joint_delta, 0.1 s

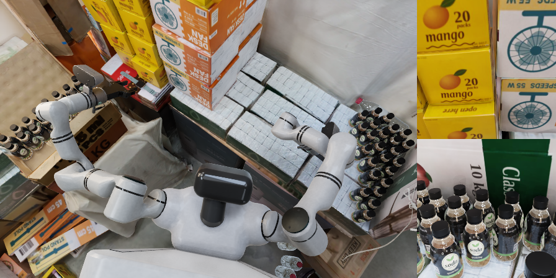R joints 70 76 -157 -76 -113 -113 330, 307 -449 94, -13 -81 -57, -99 15 0, 45. L joints -13 -74 43 85 98 92 -147, 426 411 226, 74 -34 -58, -40 -92 1, 46. Camera -85 -4 1073, 38 7 -92, 19 -98 0

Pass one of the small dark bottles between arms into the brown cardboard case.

R529498497440478502487455 L500500500500500500500499
